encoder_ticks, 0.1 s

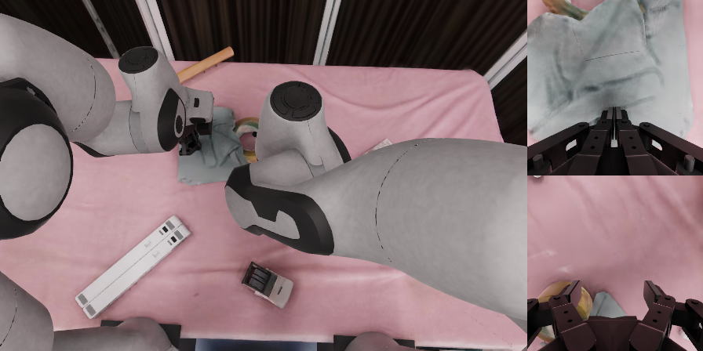R joints 3 -1 30 -151 7 154 95, 372 -7 114, 4 7 -100, -92 39 -1, 70. L joints 9 19 -14 -141 -9 160 46, 480 184 27, 1 -14 -99, -100 -5 0, 1. Camera 90 1 853, 36 1 -93, 6 -100 1
2087,2033,2385,325,2128,3804,3126,70,2149,2265,1883,447,1946,3871,2569,1

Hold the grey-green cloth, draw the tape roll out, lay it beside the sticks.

2063,2121,2362,414,2133,3831,3065,70,2147,2274,1886,449,1949,3877,2568,0
